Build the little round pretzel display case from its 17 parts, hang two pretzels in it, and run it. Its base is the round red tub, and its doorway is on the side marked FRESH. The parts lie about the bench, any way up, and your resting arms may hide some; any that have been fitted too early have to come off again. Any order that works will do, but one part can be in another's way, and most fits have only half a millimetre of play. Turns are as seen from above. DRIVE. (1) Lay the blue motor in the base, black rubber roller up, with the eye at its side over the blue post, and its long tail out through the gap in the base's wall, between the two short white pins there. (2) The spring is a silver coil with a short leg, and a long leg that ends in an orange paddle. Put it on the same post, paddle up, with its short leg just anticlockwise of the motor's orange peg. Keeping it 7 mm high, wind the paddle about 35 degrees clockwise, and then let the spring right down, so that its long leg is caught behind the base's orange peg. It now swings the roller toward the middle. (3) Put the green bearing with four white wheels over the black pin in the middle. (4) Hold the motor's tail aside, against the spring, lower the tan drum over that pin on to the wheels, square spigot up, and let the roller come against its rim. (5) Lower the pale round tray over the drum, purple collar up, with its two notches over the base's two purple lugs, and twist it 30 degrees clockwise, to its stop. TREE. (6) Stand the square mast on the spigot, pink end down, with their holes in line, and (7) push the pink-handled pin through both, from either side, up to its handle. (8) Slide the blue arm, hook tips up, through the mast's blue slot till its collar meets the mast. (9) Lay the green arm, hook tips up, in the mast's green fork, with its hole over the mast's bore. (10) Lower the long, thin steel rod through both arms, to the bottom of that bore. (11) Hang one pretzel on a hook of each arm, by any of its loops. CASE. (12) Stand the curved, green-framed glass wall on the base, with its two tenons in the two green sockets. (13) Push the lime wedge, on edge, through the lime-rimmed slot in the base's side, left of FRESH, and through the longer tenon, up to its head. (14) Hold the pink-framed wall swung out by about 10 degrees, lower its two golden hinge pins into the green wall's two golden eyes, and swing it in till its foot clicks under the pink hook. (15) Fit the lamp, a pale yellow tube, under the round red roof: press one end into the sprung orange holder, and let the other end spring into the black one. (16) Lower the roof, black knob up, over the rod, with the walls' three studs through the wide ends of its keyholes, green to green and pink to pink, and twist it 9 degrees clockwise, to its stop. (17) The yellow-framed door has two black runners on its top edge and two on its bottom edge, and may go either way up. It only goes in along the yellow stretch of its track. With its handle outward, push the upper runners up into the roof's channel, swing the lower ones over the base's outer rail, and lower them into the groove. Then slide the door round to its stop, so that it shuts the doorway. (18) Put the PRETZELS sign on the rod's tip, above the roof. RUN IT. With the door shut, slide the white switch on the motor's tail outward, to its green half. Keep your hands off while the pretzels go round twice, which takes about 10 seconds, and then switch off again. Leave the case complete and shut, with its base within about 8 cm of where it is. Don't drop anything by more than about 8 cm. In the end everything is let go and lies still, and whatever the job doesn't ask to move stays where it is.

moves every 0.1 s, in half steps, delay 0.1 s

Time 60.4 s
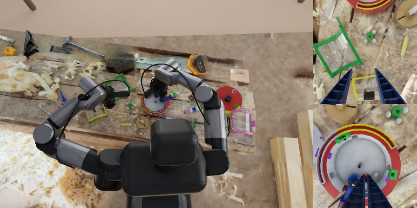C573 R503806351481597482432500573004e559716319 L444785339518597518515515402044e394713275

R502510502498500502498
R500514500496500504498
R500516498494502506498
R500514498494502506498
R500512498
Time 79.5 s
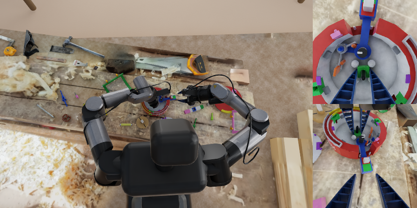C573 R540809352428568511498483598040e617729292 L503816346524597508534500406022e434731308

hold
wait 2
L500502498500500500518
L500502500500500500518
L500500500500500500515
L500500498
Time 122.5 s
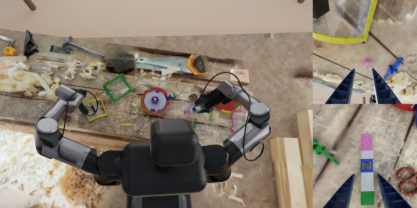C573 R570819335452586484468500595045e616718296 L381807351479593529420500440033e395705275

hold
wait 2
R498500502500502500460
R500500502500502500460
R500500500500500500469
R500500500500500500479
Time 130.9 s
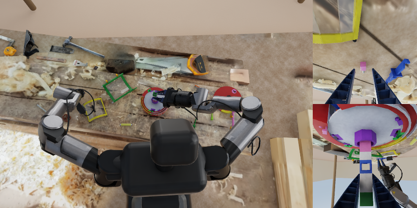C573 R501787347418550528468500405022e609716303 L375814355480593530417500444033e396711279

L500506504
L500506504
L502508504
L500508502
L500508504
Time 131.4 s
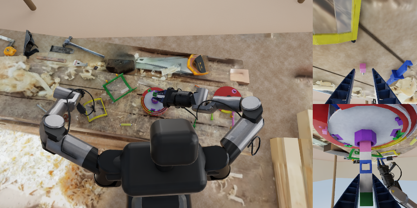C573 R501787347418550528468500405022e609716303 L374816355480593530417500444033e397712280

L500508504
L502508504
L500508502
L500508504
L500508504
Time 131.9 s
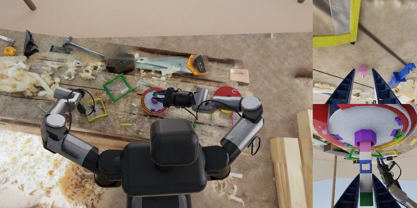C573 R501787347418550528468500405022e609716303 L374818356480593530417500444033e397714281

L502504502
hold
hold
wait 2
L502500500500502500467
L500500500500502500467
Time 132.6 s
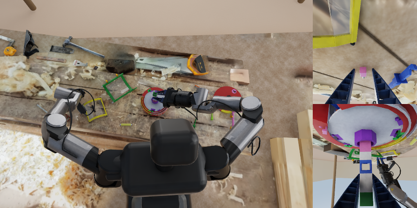C573 R501787347418550528468500405022e609716303 L374818356480593530417500444027e398714282

L500500500500500500480
L498500500500500500490
L498500500500500500490
L500500500500500500490
L500490500
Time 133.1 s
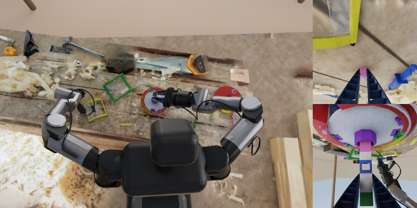C573 R501787347418550528468500405022e609716303 L374819356480593530417500444011e398714281

L500480500
L500474502
L502474504
L500474502
L502474502
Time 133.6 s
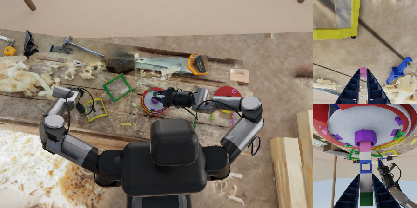C573 R501787347418550528468500405022e609716303 L374814356480593530417500444011e397712280

L502484500
L502492502
hold
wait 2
R500500500500500498517
R500500500500500498517
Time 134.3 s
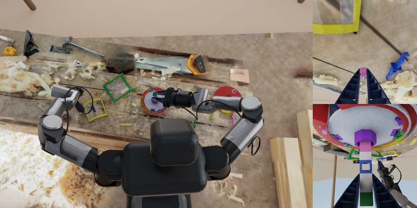C573 R501787347418550528468500405023e609716303 L374811356480593530417500444011e397710279

R500500500500500500514
R498496502
hold
hold
hold
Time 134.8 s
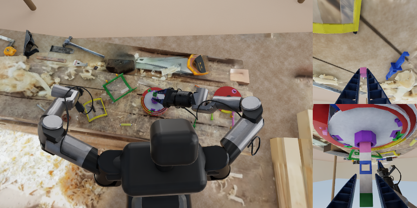C573 R501788347418551528468500405037e609716303 L374811356480593530417500444011e397710279

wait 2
R512492497
R525484492
R541476485
R549470482
R533480488500500500489
R512490497500500500489
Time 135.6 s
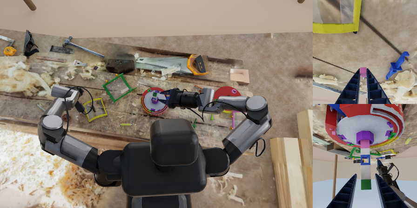C573 R509783344418551528467499405036e612707301 L374811356480593530417500444011e397710279

R500498498500500500494e508508495
Re509510493
hold
hold
hold
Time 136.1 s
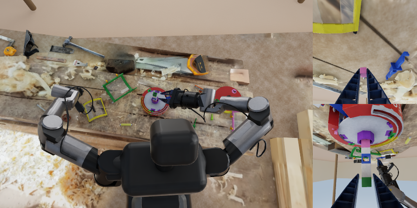C573 R509782344418551528467500405028e613706299 L374811356480593530417500444011e397710279

hold
R504502502498502498500e500500498
R513514509490508495500e502498498
R527528516481518491500e502498498
R542540523473528486500e502498498
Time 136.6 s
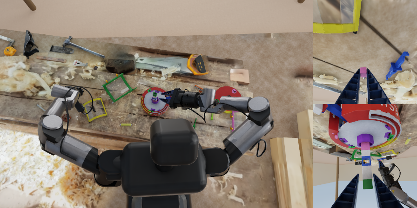C573 R511784345421554528463495407028e613706299 L374811356480593530417500444011e397710279

R556548524465536483500e502498496
R569558519459542481500e504500496
R580560508453548479500e504500496
R588560496450552476500e504498496
R592556481448556476500e504496496
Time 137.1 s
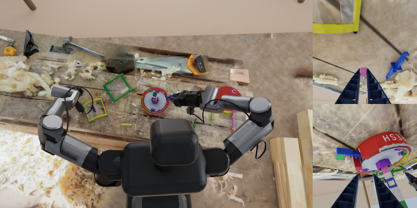C573 R528799348444578529430473434028e613705298 L374811356480593530417500444011e397710279

R593548467448556476500e504496496
R592538448448556474500e504496496
R589526440448554474500e504496496
R579514432452550474500e504498496
R571504429456548475500e504498496
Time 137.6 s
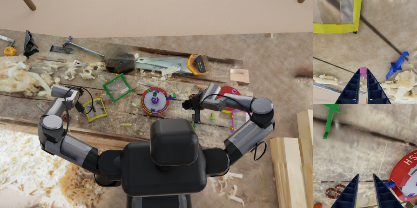C573 R552810334474596505404475493028e614704297 L374811356480593530417500444011e397710279

R559496428460540477500e502498496
R549490435465534479500e502498498
R538486447471528482500e502498498
R527486462479520486500e502500498
R515492481488510493500e502500498
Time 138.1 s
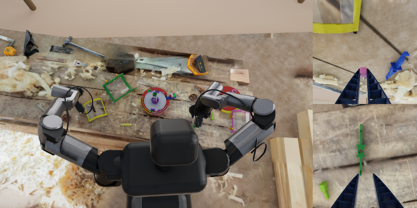C573 R565808317491597478404497529028e615704297 L374811356480593530417500444011e397710279

R506498494e500500498
hold
hold
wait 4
L510500499498502500490e502498502
L534500496494506502490e502494504
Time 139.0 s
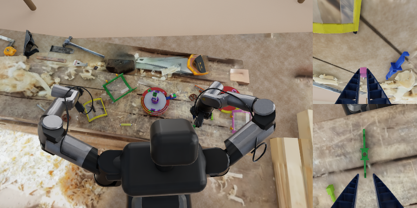C573 R566808315492597475405500532028e615704297 L374811356480593530417500445011e397710279

L567498491490514501490e504488506
L595492487488522503490e506482506
L608482482487528507490e507476509
L608472478487530513490e509474509
L602460477491530517490e511472511
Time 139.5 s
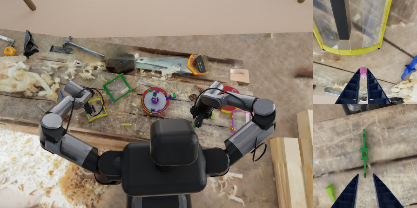C573 R566808315492597475405500532028e615704297 L394808353480595523409491459011e398706281

L597452483499532520490e511470509
L585448484503532520490e510472507
L571446485507528521490e510474505
L557450490509524517490e508478503
L543460493507518513490e506484502
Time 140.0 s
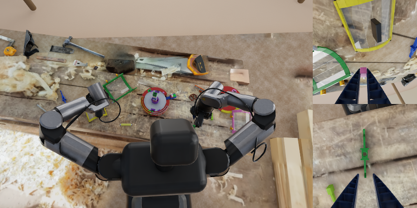C573 R566808315492597475405500532028e615704297 L415795348470590531405474482011e400699283

L524476496505510508490e504490500
L512492499504504502490e502496500
L504500498
hold
hold
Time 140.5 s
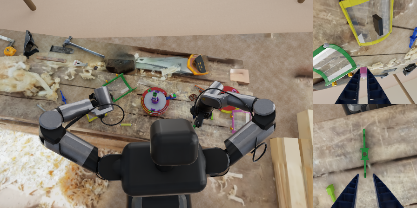C573 R566808315492597475405500532028e615704297 L419791348468588536405470487011e402698284

hold
L520506501500506500490e505504510
L574518509502516498490e522514534
L646536510505528492490e544528563
L709546499507540484490e562544581
L747548472508546476490e576556584
L757542442504546468490e585562576
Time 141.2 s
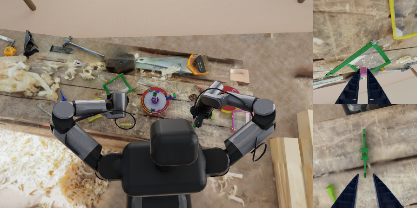C573 R566808315492597475405500532028e615704297 L451797349483587546403478506011e411704295

L740530421500542466490e584560562
L694514418498532470490e571552545
L621504439497520480490e546534525
L548502473499508492490e519514509
L510502495
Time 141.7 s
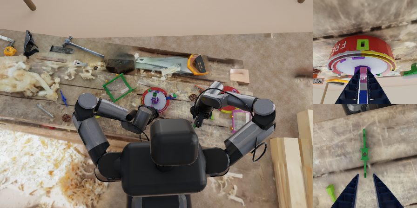C573 R566808315492597475405500532028e615704297 L497802334517587547405501532011e427715308

hold
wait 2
L502500502
L504500506502502502490
L505500510
L503500512502502502490
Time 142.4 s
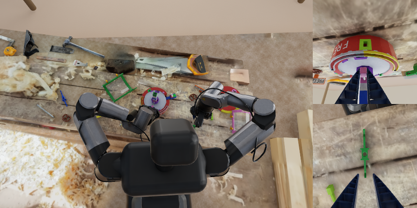C573 R566808315492597475405500532028e615704297 L498802334517587547405500533011e428715308

L503500512
L505500510e512484505
L505500508e510484505
L503498510
L503500508
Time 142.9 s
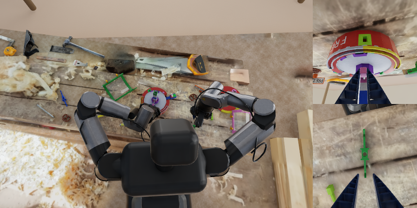C573 R566808315492597475405500532028e615704297 L499802337516586548406499533011e430714309

L503500508
L503500508
L503498510
L505498510
L505498508
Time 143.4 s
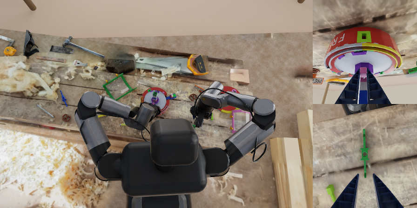C573 R566808315492597475405500532028e615704297 L500803339516586548406499533011e430713309

L504498506
L505498508
L505498508
L505498508
L505498508
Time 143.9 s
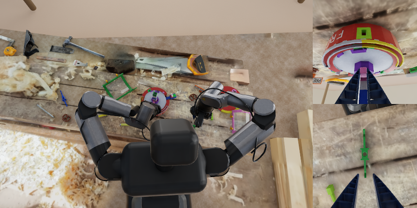C573 R566808315492597475405500532028e615704297 L500803340516586548406499533011e431713309

L505498508
L505498508
L505498510
L505498510
L505498510
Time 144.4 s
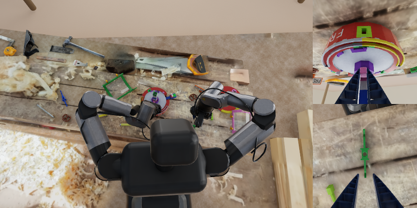C573 R566808315492597475405500532028e615704297 L500803341516587547406499533011e432713309

L505498510
L503496510
L503496510
L503496510
L503496510
L503496510
L503496510
L503496510
L503496510
L503496510
L503496510
L502496506
L502496504502500500490
L502496500
hold
L500496498500502502490
L498496496
L498496494
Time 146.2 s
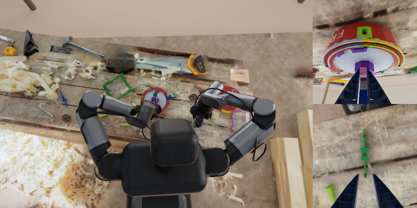C573 R566808315492597475405500532028e615704297 L501803340515587547406498533011e432713310

L498498496
L500498496
hold
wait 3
L502500500500498498490
L504500502
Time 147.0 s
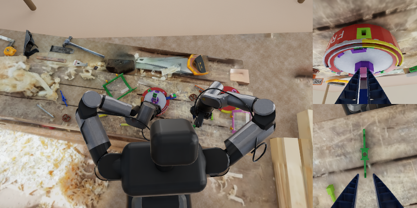C573 R566808315492597475405500532028e615704297 L500802340515587547406498533011e432713309

L502498504
L502498506
L504498504
L506498504
L504500506
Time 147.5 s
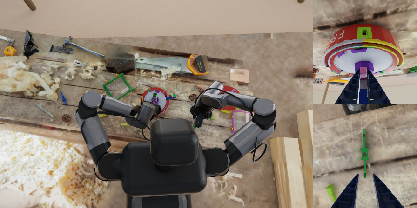C573 R566808315492597475405500532028e615704297 L500802340515587547406499533011e432713310

L504502506
L502502506
L500500506
L502498504
L504498504
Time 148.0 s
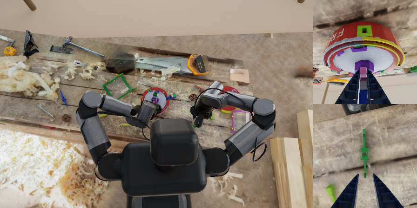C573 R566808315492597475405500532028e615704297 L501802341515587547406499533011e432713310

L503498508
L505500510
L505500510
L504500506
L504498504
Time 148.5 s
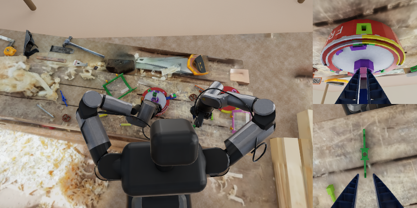C573 R566808315492597475405500532028e615704297 L501803342515587547406499533011e432713310

L504498504
L504498504
L504498502
L504498502
hold
L502500502502498498518
L502500502502498498518
L500500500500500500514
L496504498
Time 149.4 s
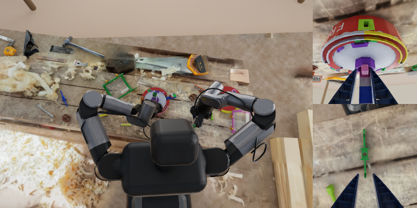C573 R566808315492597475405500532028e615704297 L502802342516586548405499532027e432713310

hold
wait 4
L496490494
L495480488
L497476490
L497476492
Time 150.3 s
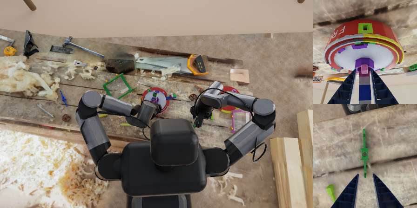C573 R566808315492597475405500532028e615704297 L501800341515587547405499532028e432711309

L497474490
L497470488
L497470490
L497476492
L498486496
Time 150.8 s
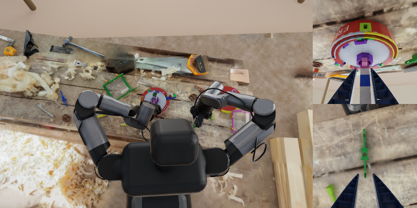C573 R566808315492597475405500532028e615704297 L500794337515587547405499532028e431707309

L500492500
L500494502e504484500
L500496502e504486500
hold
hold
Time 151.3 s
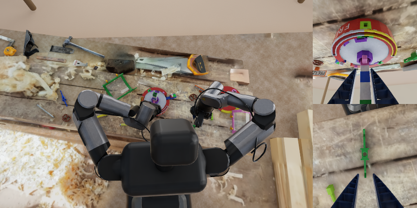C573 R566808315492597475405500532028e615704297 L500793337515587548405499532028e430705308

hold
L496500502498494496500e492502497
L482502503493476487500e475514490
L462504505486452477500e453528483
L439508510478430468500e436538469
L417512510477414464500e423544456
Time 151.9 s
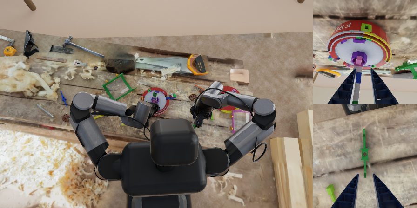C573 R566808315492597475405500532028e615704297 L495794338515588545401512508028e424709305

L397514507475404464500e418544446
L384518500474400466500e418538436
L374518495478400472500e427528431
L377518485481408479500e437520431
L389514480485422485500e448512436
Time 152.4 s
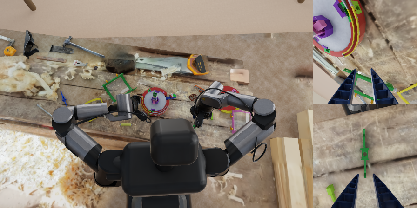C573 R566808315492597475405500532028e615704297 L467797338507593535439531427028e406717292

L413510482489440489500e464504449
L447504488494464494500e478500468
L478502494498486498500e491500487
L494500498
hold
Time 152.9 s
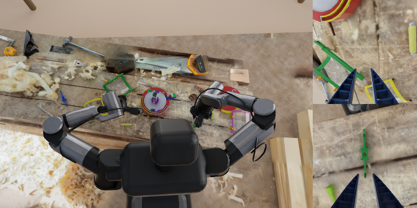C573 R566808315492597475405500532028e615704297 L452799335501595530472529409028e398719282

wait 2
L498500504500496500500e500502500
L493500516502484494500e498508496
L486500531503468486500e495518490
L473502544505454480500e493526483
L460504553506440474500e492530477
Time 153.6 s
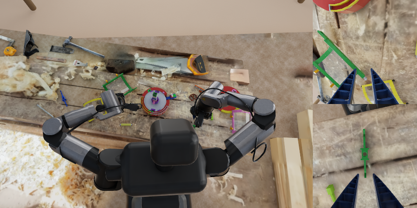C573 R566808315492597475405500532028e615704297 L449799339502595532489532406028e397721280

L440506558506426470500e490534471
L418508558506416468500e488538465
L396512551506410466500e487538459
L373516539506404466500e487538451
L352518523506400468500e488536447
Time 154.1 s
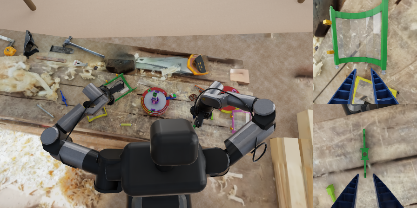C573 R566808315492597475405500532028e615704297 L429800353502592539563530428028e395729272

L337522504508400469500e488532443
L329524486508402471500e490526441
L326524465506406474500e492520443
L337520452508414478500e494516447
L354518441507424484500e495512452
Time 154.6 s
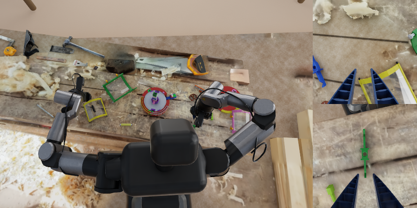C573 R566808315492597475405500532028e615704297 L387805351489590542599509506028e392736259

L378516441505438488500e497508460
L409510451505454490500e498506470
L446506470504474494500e499504482
L481504489502490498500e501502492
hold
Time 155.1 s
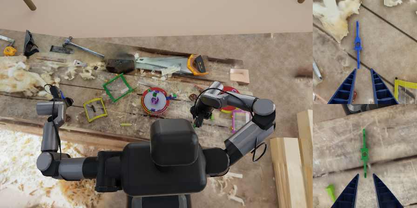C573 R566808315492597475405500532028e615704297 L363807340479590539588500547028e391738251

hold
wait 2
L491514507e503508510
L472544522e512522533
L464568529e520530552
L474558524e519524545
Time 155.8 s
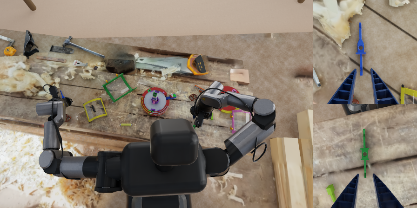C573 R566808315492597475405500532028e615704297 L359813343479589539588500547028e392740254

L491526513e508510523
L500504506
hold
hold
hold
L500500500500498500472
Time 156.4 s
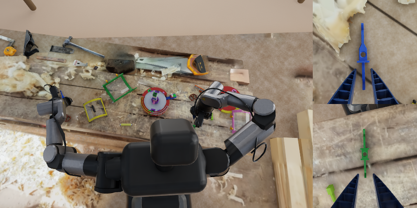C573 R566808315492597475405500532028e615704297 L357818345479590539588500547028e394742259

L500500500500498500472
L500500500500500500485
hold
hold
hold
